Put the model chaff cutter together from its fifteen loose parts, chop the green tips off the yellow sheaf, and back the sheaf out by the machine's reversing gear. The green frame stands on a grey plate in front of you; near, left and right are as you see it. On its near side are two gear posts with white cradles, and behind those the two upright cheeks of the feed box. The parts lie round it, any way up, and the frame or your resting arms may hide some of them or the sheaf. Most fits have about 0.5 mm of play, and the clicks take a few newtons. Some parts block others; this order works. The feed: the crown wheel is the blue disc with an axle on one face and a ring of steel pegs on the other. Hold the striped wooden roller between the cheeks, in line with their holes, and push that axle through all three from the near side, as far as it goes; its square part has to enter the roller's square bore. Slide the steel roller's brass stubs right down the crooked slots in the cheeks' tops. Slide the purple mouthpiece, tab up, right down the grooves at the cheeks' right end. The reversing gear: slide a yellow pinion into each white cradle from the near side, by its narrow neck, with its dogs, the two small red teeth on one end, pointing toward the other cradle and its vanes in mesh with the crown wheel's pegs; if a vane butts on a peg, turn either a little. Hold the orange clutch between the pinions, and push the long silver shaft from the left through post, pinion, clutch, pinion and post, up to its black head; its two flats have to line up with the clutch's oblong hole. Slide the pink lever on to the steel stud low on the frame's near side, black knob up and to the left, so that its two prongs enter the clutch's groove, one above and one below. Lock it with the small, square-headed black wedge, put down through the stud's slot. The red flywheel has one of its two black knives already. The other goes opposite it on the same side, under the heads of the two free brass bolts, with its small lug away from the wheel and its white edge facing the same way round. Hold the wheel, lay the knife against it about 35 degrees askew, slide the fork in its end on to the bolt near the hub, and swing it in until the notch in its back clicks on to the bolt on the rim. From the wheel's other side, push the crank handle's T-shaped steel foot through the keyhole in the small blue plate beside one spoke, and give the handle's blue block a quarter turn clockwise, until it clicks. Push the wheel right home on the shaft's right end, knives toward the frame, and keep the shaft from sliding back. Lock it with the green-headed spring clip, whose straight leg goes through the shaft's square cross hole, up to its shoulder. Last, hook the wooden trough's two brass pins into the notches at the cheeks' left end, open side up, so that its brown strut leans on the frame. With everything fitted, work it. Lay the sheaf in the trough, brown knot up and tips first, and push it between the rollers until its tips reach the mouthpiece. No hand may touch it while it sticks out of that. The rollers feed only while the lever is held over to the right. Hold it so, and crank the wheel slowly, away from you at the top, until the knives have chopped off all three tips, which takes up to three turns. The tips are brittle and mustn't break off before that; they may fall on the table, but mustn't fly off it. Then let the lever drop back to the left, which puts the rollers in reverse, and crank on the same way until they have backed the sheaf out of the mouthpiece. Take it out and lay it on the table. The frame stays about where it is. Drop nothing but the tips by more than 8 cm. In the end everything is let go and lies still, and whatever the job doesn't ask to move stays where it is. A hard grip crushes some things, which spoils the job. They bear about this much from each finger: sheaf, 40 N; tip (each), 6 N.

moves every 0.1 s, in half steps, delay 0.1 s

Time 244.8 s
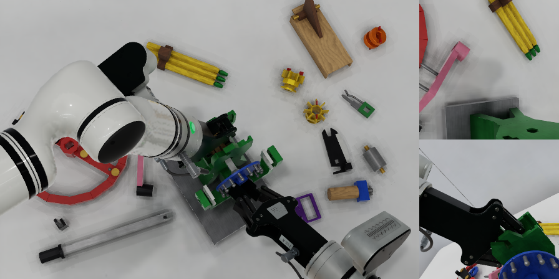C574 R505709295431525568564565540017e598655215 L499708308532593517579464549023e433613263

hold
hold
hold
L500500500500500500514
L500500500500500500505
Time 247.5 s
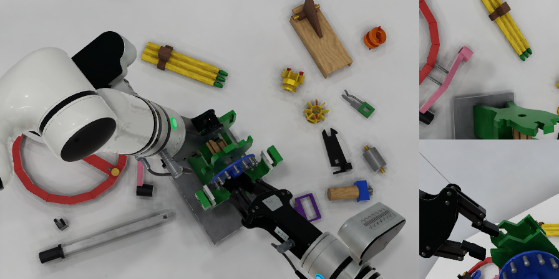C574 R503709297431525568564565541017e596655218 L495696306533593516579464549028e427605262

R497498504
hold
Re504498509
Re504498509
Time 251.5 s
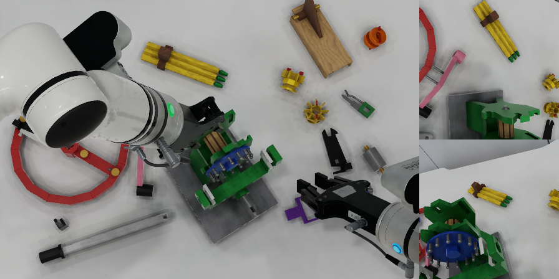C574 R535713296449575543585536538032e606649219 L495685306533593517579464549028e425598262

R591502523478478445500
R597502526478478445500
R600502529478480445500
R580498529482484456500
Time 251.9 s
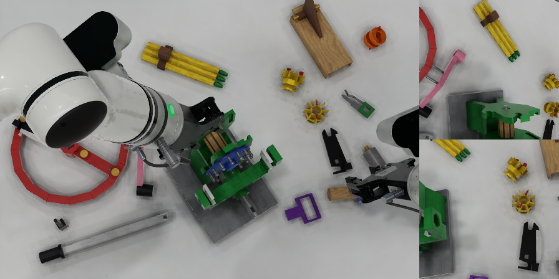C574 R554715299478595521588510547033e608643242 L495685306533593517579464549028e425598262

R559496523488488467500
R530496514495494483500
R509496508499498494500
hold
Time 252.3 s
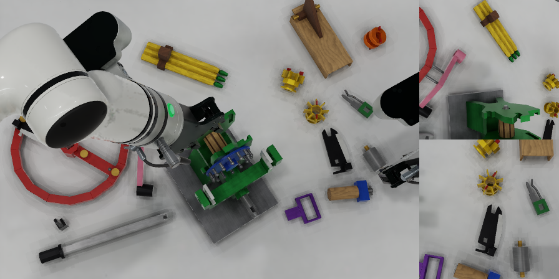C574 R561714302491599514586500551033e606638254 L495685306533593517579464549028e425598262

hold
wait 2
R496520511
R488540520
R484546519
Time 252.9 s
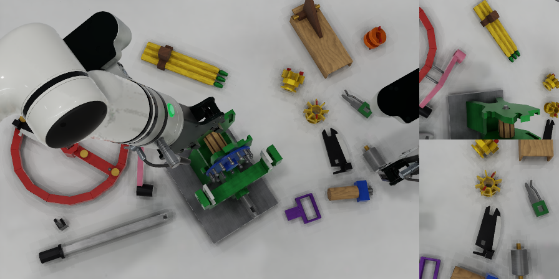C574 R561718304492599514586500551033e604638255 L495685306533593517579464549028e425598262

R485540518
R487532514
R490522508
R493518505
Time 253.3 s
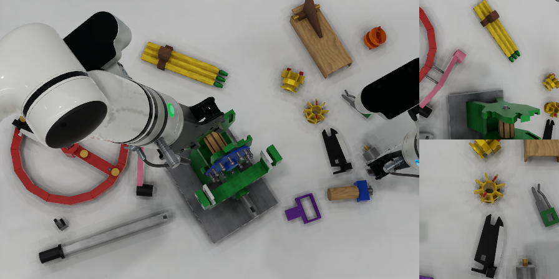C574 R559725307492599514586500551033e600640256 L495685306533593517579464549028e425598262

R497518506
R495516503
R495514503
R496510501
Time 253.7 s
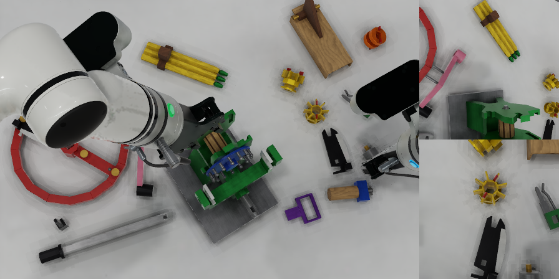C574 R558728307492599514586500551033e599641256 L495685306533593517579464549028e425598262

R498508502
R498508502
R498510502
R498510502
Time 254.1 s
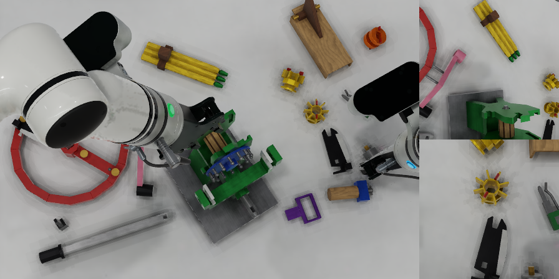C574 R558730307492599514586500551033e598641256 L495685306533593517579464549028e425598262

R498506502500502500467
R498502502500502500467
R498500502500500500479
R498500502500500500479
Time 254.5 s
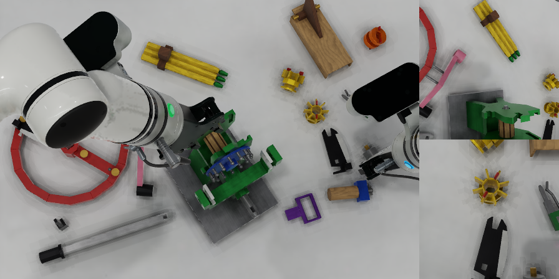C574 R558731308492599514586500550022e598642256 L495685306533593517579464549028e425598261

R500500500500500500479
R500500500
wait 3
R498472500 L497500493511504494500
R494444499 L494498487523510488500
R457424504 L486500477536518480500
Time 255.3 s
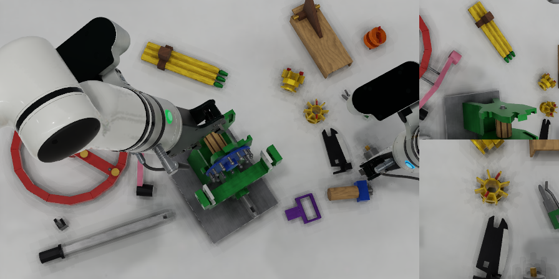C574 R557726307492599513587500550022e596640258 L495685305537590523579456542028e419600256

R420418502 L485498473546520472500
R392416501504494503490 L478500463546522470500
R389418498502494502490 L477498461544524469500
R387422497 L475498459539530475500
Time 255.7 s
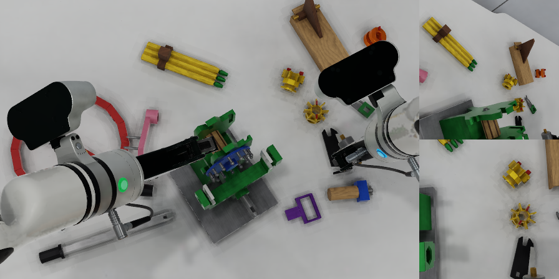C574 R540709306492599514587500549022e588636265 L493684298561568541573432506028e405602242

R383426497502494500490 L471496460534534480500e512410533
R381432496502494500490 L467480471532552494500e517432532
R379434496 L475484447521570508500
R375446493 L478494441508572522500
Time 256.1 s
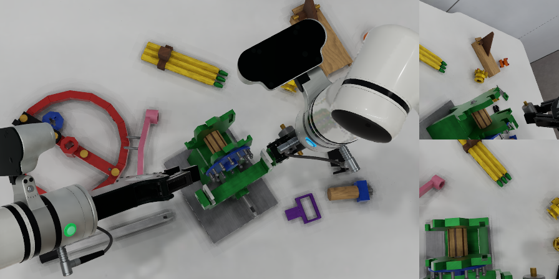C574 R517696306491599514586500551022e570628272 L489682290576557531564427476028e405592242

R371456493e390432512 L473502448502568531500
R394484493500496500490e412444502 L481496472504552525500
R421502500 L489494482501538518500
R464508497 L496498491500520510500
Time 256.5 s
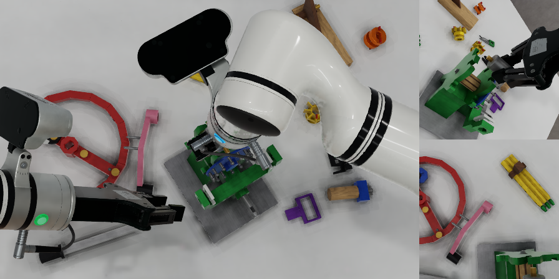C574 R496692305491599514586500552022e553619274 L484683282571570502563438453028e409586247

R484500497 L502498498502508502500
R498498502
hold
hold
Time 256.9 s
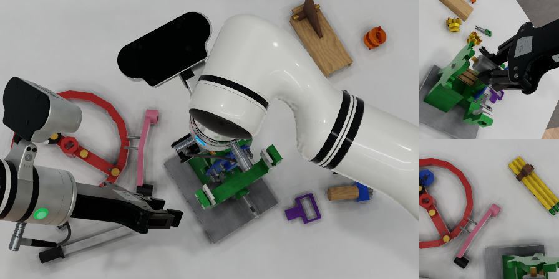C574 R495692305491599514585500552022e549618273 L484683281570571500562439451028e410585248

hold
R500502500
R502506498
R504510499
R504512499
R504512501
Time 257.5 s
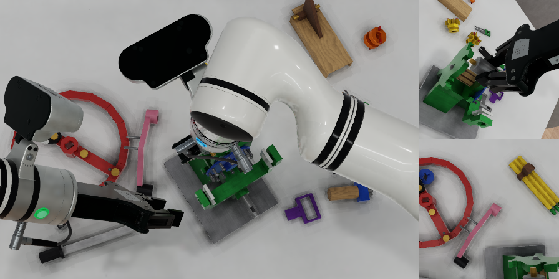C574 R495693305491599514585500552022e550618273 L484683281570571500562439451028e410585248

R504510501e507494505
R506510501e509490508
R507506505
R507506505
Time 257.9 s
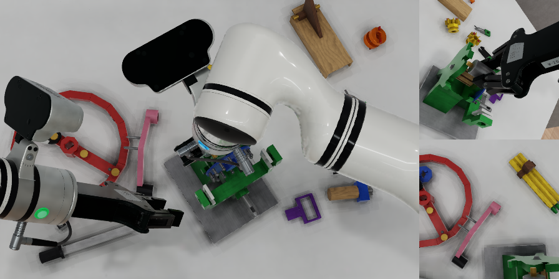C574 R495695305491599514585500552022e551618274 L484683281570571500562439451028e410585248

R507506505
R507504505
R506502503
R504502503
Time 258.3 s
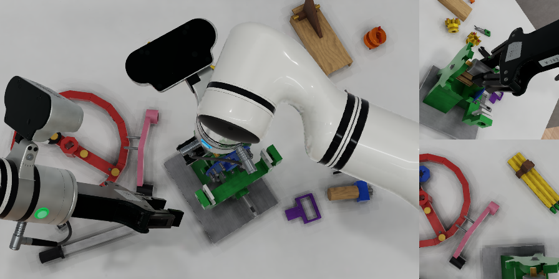C574 R496696305491599514585500552022e552618274 L484683281570571500562439451028e410585248

hold
R506504503
R507506505
R509508506
R509508506
R511508504
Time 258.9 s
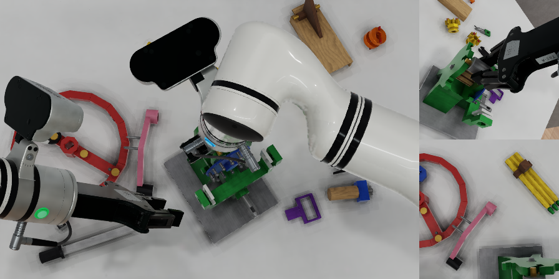C574 R497697306491599514585500552022e552618274 L484683281570571500562439451028e410585248

R511508504
R507508505e509492506
R507510505e507490507
R502508502
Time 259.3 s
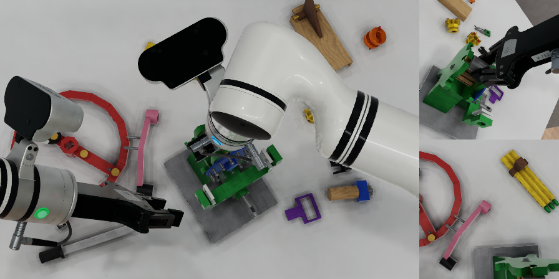C574 R499699307491599514585500552022e554618275 L484683281570571500562439451028e410585248

R500510500
R500508500
R500504498
hold
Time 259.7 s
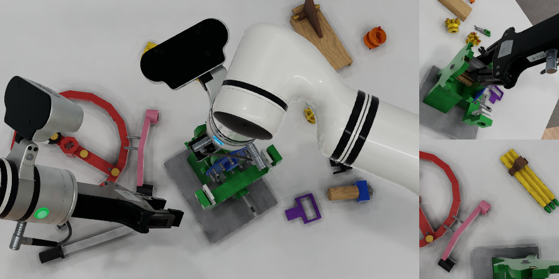C574 R499700307491599514585500552022e554618275 L484683281570571500562439451028e410585248

hold
R500502498500500500514
R500502498500500500505
hold
hold
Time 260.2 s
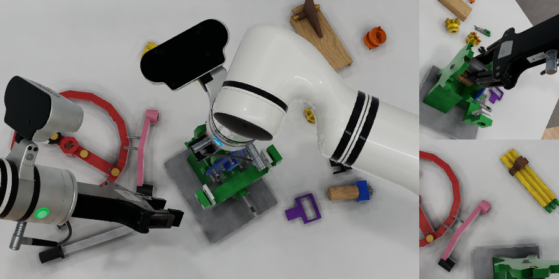C574 R499700307491599514585500552027e554618275 L484683281570571500562439451028e410585248

hold
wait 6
R502482498
R503464494
R509442494500494498500
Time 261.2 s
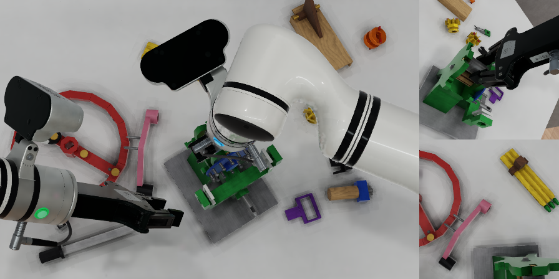C574 R499697306491599514585500552027e556617276 L484683281570571500562439450028e410585248

R516432493500486498500
R534428490501466496500
R549426487499450494500
R562476485498444491521
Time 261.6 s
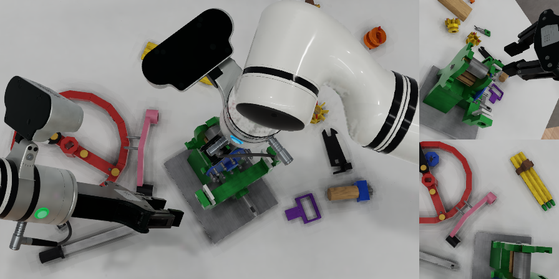C574 R505683302491599511570499571027e561613278 L484683281570571500562439450028e410585248

R564522483498440491521
R567554476496440489514
R563562477498440491500
R564572475496440491500
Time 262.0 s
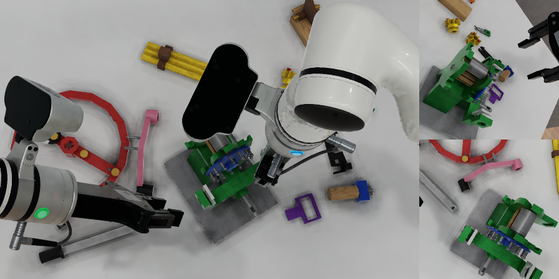C574 R518692298494600506529496596047e572615279 L484683281570571500562439450028e410585248

R566574475496442491500
R566576475496442491500e549520489
R566578473496440491500e545518488
R552560481497454493500
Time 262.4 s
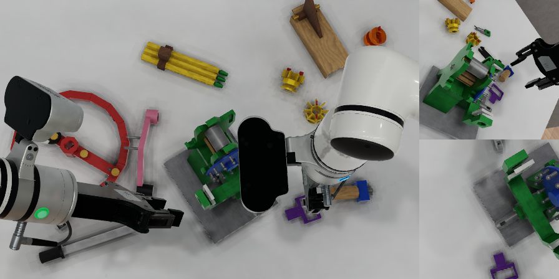C574 R531708292500600501482499598048e581621277 L484683281570571500562439450028e410585248

R539544487499468496500
R519522495498484500500
R507506497
R501500504
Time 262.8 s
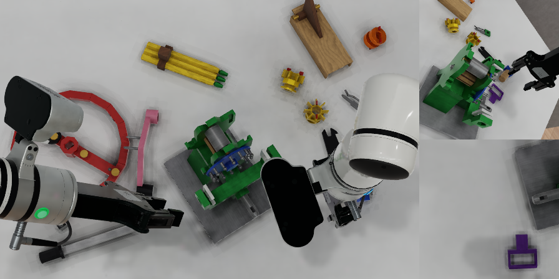C574 R536714290501600500468500595048e584623275 L484683281570571500562439450028e410585248

R502500502
hold
R494520501
R486542499
R483552493
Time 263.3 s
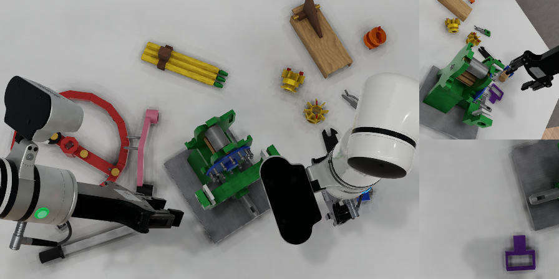C574 R535718291501600500469500595048e583624275 L484683281570571500562439450028e410585248

R485546493
R489536494
R492524497
R496520497
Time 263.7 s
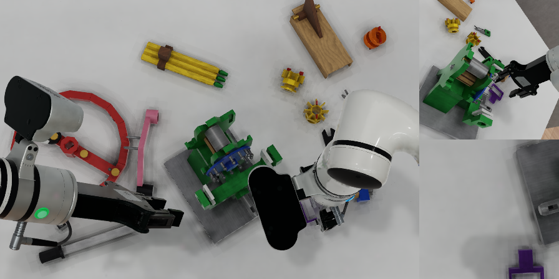C574 R533725290501600500469500595048e580628273 L484683281570571500562439450028e410585248

R498520500
R500520498
R498516498
R500512498
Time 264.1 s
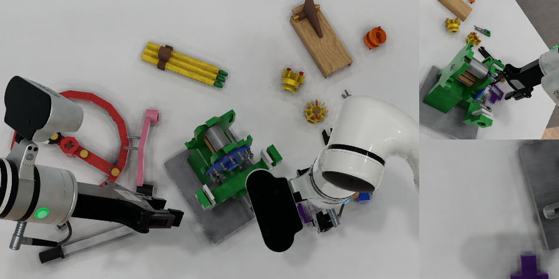C574 R533728290501600500469500595048e579630272 L484683281570571500562439450028e410585248

R500510500
R500510500
R500510500
R500510498
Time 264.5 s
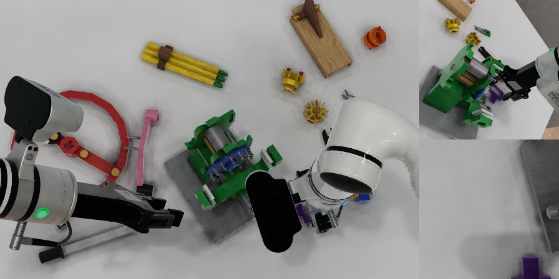C574 R533730290501600500469500595048e578631272 L484683281570571500562439450028e410585248

R500506498502500498460
R500502498502500500460
R498500498500498500461
R500500500500498500461
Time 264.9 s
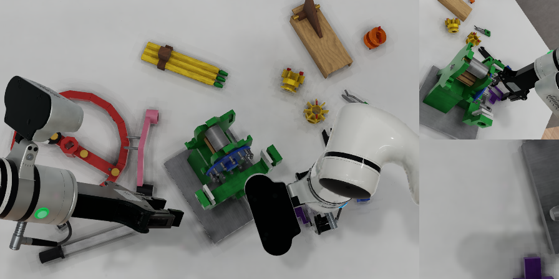C574 R533731290501600501469500595040e578631271 L484683281570571500562439450028e410585248

R502500502500500500461
hold
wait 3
R500478500 L516508503501486496488
R500456500 L532516504499474492487
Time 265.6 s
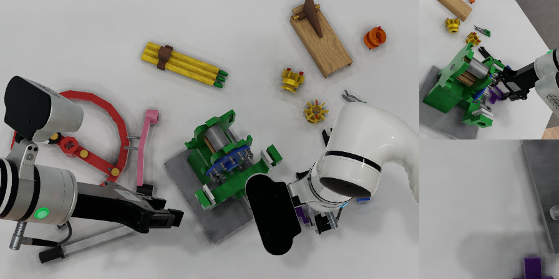C574 R533730290502600500469500595040e581630271 L486683282571570503563439452023e409587247

R489442504498498520490 L553528502496458487492
R485440505495498540490 L570536505497446485500
R495446507493502548490 L576542498495442483500e471622448
R495450507491504551490 L576542496493440480500e484660430
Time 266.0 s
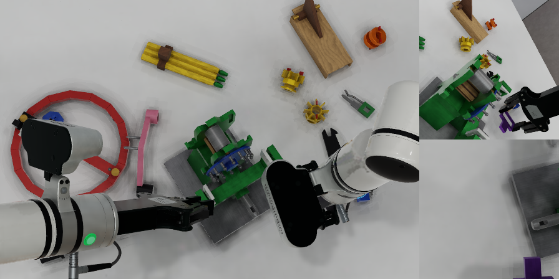C574 R529718290477597497467495594040e593628269 L498690284572564528569432476015e407603240

R491454506490504553490 L576540498497440481500
R491456506490506553490 L578542496494438479500
R497466504490506541490 L566530496495452481500
R499476504490506531490 L554522496495462485500e581622393
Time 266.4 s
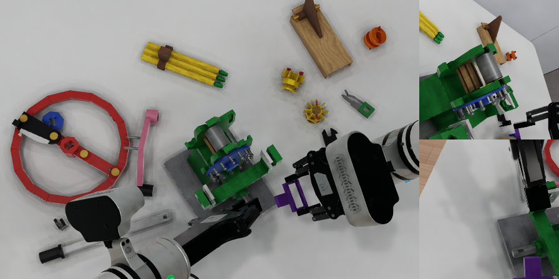C574 R526708291444582492470489595040e607630261 L512697285563556554565424503015e411633224

R498488500495502515490 L526512501497480493500e551564434
L509506498495492495500
R497500495 L498502502
R497500495
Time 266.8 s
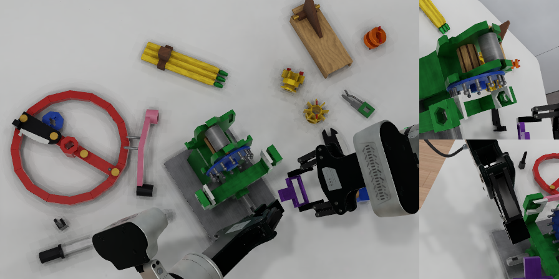C574 R526706292438578491472489595040e609631258 L516698285560554559562422509015e419645215

R497500495
hold
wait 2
L508508510
L517514517500498500500
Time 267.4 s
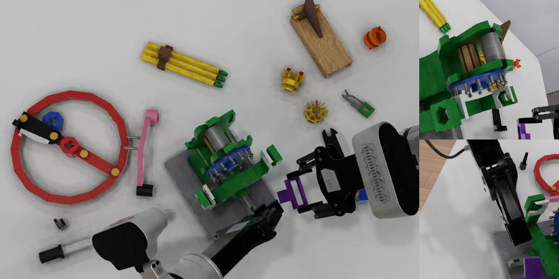C574 R525706291438578490472489595040e609632258 L516699286559555559562422510015e420645215

L519512516
L518508513500498500500
L514508513
L512506512
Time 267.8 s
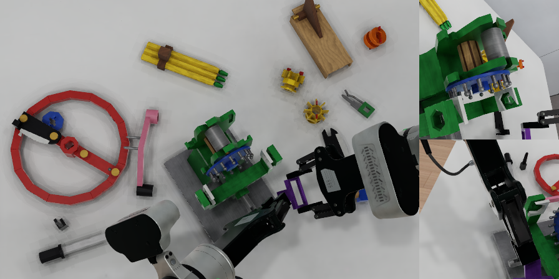C574 R525706291438578490472489595040e609632258 L519702288558555560562422511015e423647217

L510506510
L509502506
L509502506
L508504510
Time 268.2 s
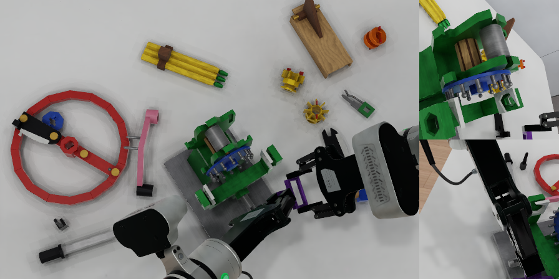C574 R525706291438578490472489595040e609632258 L521703290558555560562423511015e425648218

L509504508
L506502503500500500485e509506496
L504500501500500500485
L502500500500498500494
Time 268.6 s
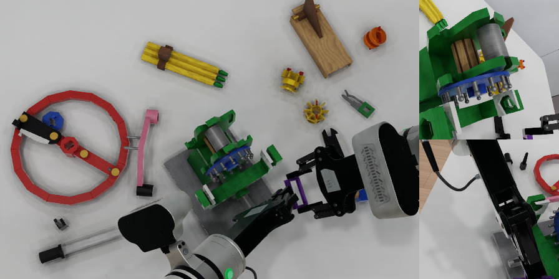C574 R525706291438578490472489595040e609632258 L522704291558555560563423510005e426649218

hold
hold
hold
hold
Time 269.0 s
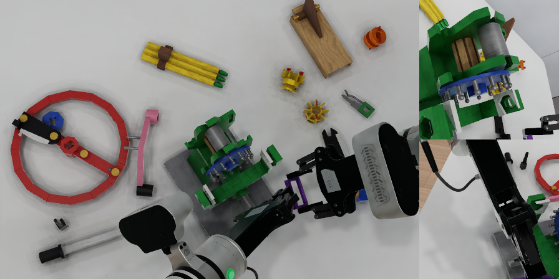C574 R525706291438578490472489595040e609632258 L522704291558555560563423511005e427650218

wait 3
R500500502500502502514
R500500502500502500508
R500500500500500500506
hold
hold
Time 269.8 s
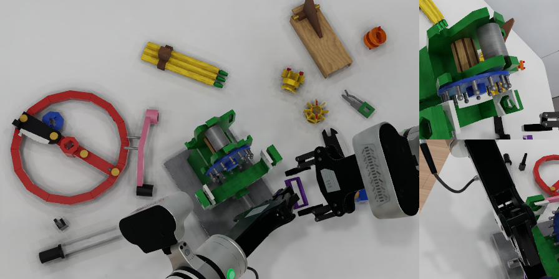C574 R525706291438578490472489595048e609632258 L522704291558555560563423510006e427650218

hold
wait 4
R516480503
R531460506
R522462522521512506500 L492484511492496511496
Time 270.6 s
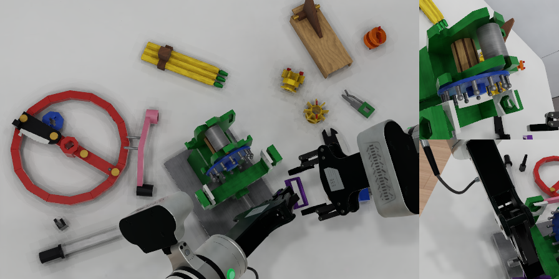C574 R528702292438578490472489595048e612631255 L522704291558555560563423510006e428649222

R508474534541522512500 L482466523486492522496
R494482533550526517500 L476436542481490537496
R489486539553528520500 L470426551475486548496
R493484537553528522500 L478428555475486550496e622436653
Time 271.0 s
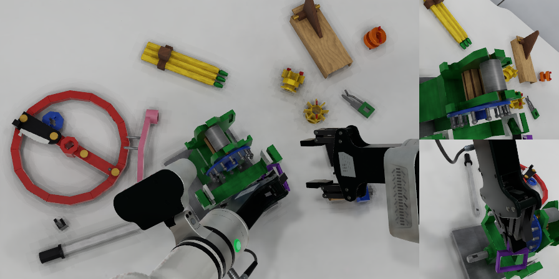C574 R528698302432568528491454588048e619635240 L514695298534577554577444530006e436642241

R502480543553528522500 L478446555472486552496e634420622
R517476552551530522500 L476478551470484551496
R525474553547530521500 L474492554472484552496
R528486538528522513500 L486496532484490530496
